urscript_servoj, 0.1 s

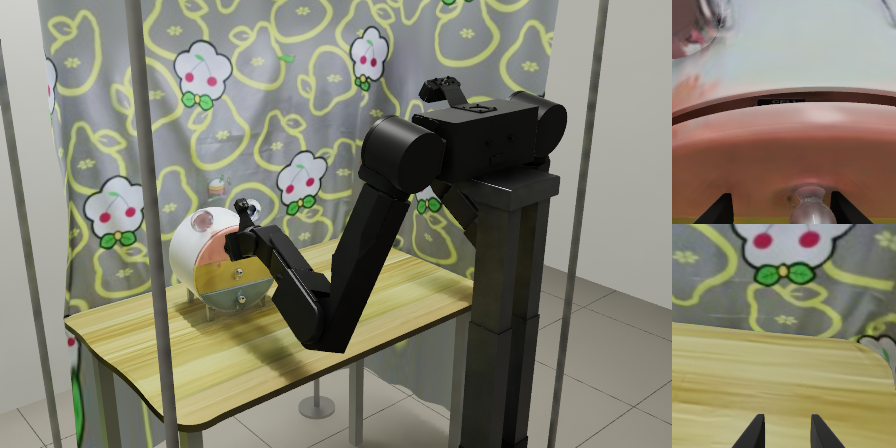R joints -10 8 1 -118 -10 0 61, 465 -211 295, 91 9 -40, 10 -100 0, 20. L joints 10 -22 -9 99 21 6 -39, 512 258 201, 91 -9 -42, -10 -99 -1, 41. Camera -940 1160 878, 72 -61 -34, -65 -76 0
servoj([-0.1681, 0.1360, 0.0122, -2.0598, -0.1763, 0.0059, 1.0637]) # right
rq_move(205) # right
servoj([0.1674, -0.3789, -0.1649, 1.7273, 0.3722, 0.1098, -0.6809]) # left
rq_move(151) # left

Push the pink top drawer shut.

rq_move(198) # right
servoj([0.1842, -0.3722, -0.1695, 1.7189, 0.3839, 0.0987, -0.6763]) # left
rq_move(148) # left
